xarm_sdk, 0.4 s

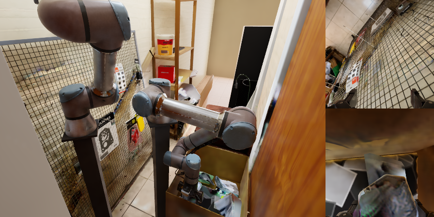R -266 -315 -220, 0 -1 -100, 73 68 -1, 88. L 372 140 625, 50 0 -87, 0 100 0, 87. Camera -841 14 720, 85 -25 -46, -28 -96 0
right.set_servo_cartesian([-265.8, -315.4, -219.9, -179.5, 0.2, 132.8])
right.set_gripper_position(850)
left.set_servo_cartesian([372.4, 140.4, 625.4, 179.9, 29.9, 180.0])
left.set_gripper_position(844)

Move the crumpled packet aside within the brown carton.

right.set_servo_cartesian([-264.8, -315.5, -230.8, -179.6, 0.2, 133.6])
right.set_gripper_position(846)
left.set_gripper_position(850)
